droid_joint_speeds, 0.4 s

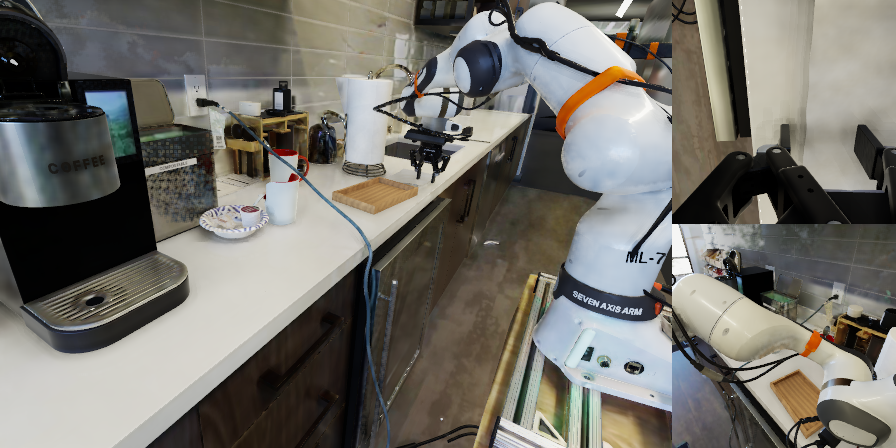R joints -34 56 -24 -66 24 119 30, 492 -586 12, 0 0 -100, 100 -2 0, 52. Camera 86 638 375, 48 -77 -41, -83 -55 6

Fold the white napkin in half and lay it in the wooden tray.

[0.00, -0.01, 0.01, -0.02, 0.00, 0.02, -0.01, 0.92]
